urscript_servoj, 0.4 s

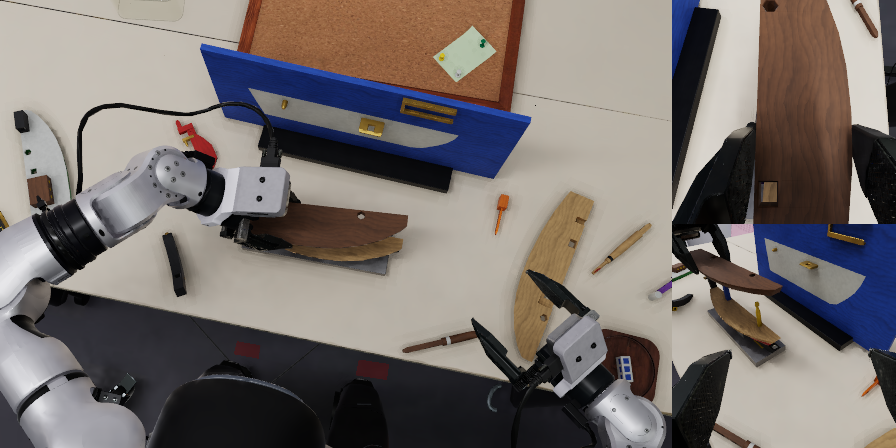R joints 23 -102 22 -6 89 -48 47, 240 -215 161, 62 76 -20, 77 -63 0, 81. L joints -72 64 -61 -5 -52 32 -50, 290 46 130, 5 -71 -70, -100 -8 1, 49. Camera 82 -54 940, 26 5 -96, 20 -98 0
servoj([0.3948, -1.7810, 0.3887, -0.1033, 1.5556, -0.8313, 0.8252]) # right
rq_move(4) # right
servoj([-1.2611, 1.1106, -1.0618, -0.0954, -0.9074, 0.5528, -0.8698]) # left
rq_move(101) # left

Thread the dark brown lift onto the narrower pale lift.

rq_move(0) # right
servoj([-1.2722, 1.0454, -1.0957, -0.0416, -0.8412, 0.5032, -0.9110]) # left
rq_move(231) # left
